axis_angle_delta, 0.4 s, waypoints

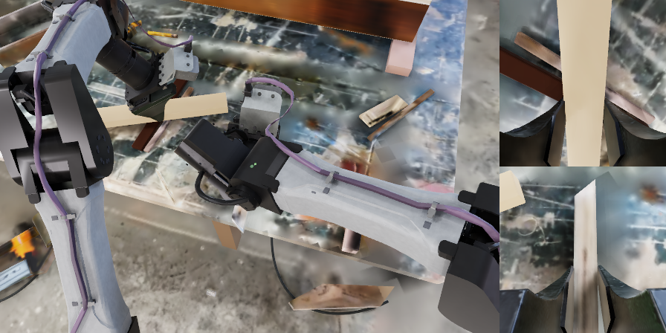R 375 147 52, 83 -9 -55, -13 -99 -4, 24. L 480 357 30, 8 -43 -90, -98 -18 0, 39. Camera 45 115 624, 46 7 -89, 6 -100 -4

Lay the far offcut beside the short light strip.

right position: 1.5 -1.4 -1.6; rotation: -0.34 -0.62 -0.71 7.2; gripper: 0.0
left position: 0.4 0.1 2.5; rotation: 0.22 -0.97 0.00 3.5; gripper: 0.0
